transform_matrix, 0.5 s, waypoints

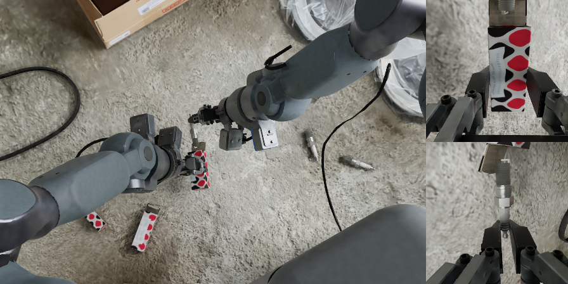R 421 -20 55, 30 51 -80, 16 80 58, 10. L 318 23 50, -16 -38 -91, -34 -84 42, 33. Camera 140 84 1476, 15 -8 -99, -48 -88 0
right matrix: -0.938 0.164 0.304 0.421 0.307 0.801 0.514 -0.020 -0.159 0.576 -0.802 0.055; gripper: 0.010
left matrix: 0.928 -0.338 -0.157 0.318 -0.373 -0.844 -0.385 0.023 -0.003 0.416 -0.910 0.050; gripper: 0.033

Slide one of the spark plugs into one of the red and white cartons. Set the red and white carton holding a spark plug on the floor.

right matrix: -0.935 0.234 0.267 0.419 0.344 0.783 0.518 -0.020 -0.088 0.576 -0.813 0.056; gripper: 0.000
left matrix: 0.928 -0.338 -0.156 0.318 -0.373 -0.845 -0.384 0.024 -0.002 0.414 -0.910 0.049; gripper: 0.028
